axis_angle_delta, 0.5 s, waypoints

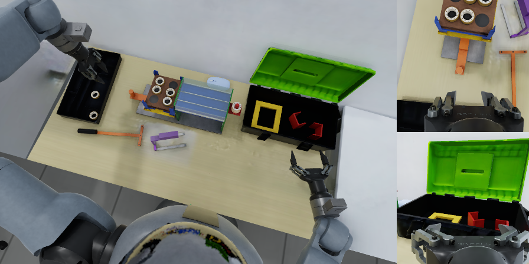R 419 -331 117, 93 27 -26, 28 -96 0, 103. L 478 464 206, 3 -17 -98, -99 -14 0, 47. Camera 124 8 948, 30 8 -95, 25 -97 0

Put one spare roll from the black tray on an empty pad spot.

left position: -0.7 13.5 -14.6; rotation: -0.05 0.01 1.00 6.4
